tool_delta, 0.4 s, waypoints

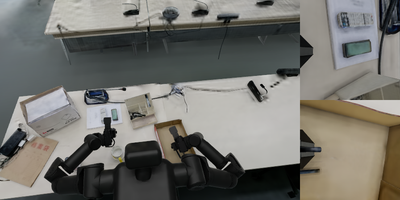R 167 1303 442, -13 95 27, 91 1 42, 9. L -297 1266 554, -3 79 61, 100 -1 6, 0. Camera 1366, -1 84 55, 100 1 0

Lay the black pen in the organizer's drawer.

R557478464506511476491 L500500500500500500500
